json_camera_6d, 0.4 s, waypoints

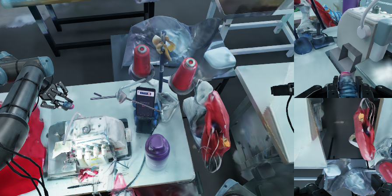R 421 -28 684, -8 0 100, -99 11 -7, 88. L -352 31 1003, 72 59 36, -42 79 -45, 36. Camera 1019, 0 -48 -88
{"right": {"position": [0.421, -0.028, 0.684], "rotation": [0.109, 0.994, 0.006, -0.991, 0.109, -0.075], "gripper": 0.088}, "left": {"position": [-0.352, 0.031, 1.003], "rotation": [0.550, -0.168, -0.818, -0.423, 0.789, -0.446], "gripper": 0.036}}

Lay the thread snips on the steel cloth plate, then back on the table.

{"right": {"position": [0.421, -0.028, 0.684], "rotation": [0.109, 0.994, 0.006, -0.991, 0.109, -0.075], "gripper": 0.088}, "left": {"position": [-0.241, 0.048, 1.100], "rotation": [0.552, -0.214, -0.806, -0.355, 0.814, -0.459], "gripper": 0.000}}
